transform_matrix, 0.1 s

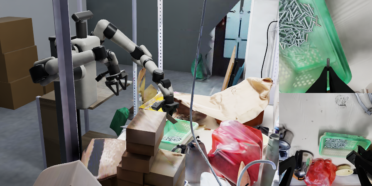R 305 -197 286, 31 -1 -95, 1 100 -1, 90. L 516 -20 92, 8 -4 -100, -85 52 -9, 3. Camera 913 -1593 828, -32 88 -34, 94 34 0
right matrix: -0.950 0.011 0.311 0.305 0.008 1.000 -0.010 -0.197 -0.311 -0.007 -0.950 0.286; gripper: 0.090
left matrix: -0.522 -0.849 0.080 0.516 -0.853 0.520 -0.041 -0.020 -0.007 -0.089 -0.996 0.092; gripper: 0.003

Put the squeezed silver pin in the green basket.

right gripper: 0.089
left matrix: -0.508 -0.857 0.089 0.527 -0.861 0.506 -0.048 -0.027 -0.004 -0.101 -0.995 0.093; gripper: 0.002
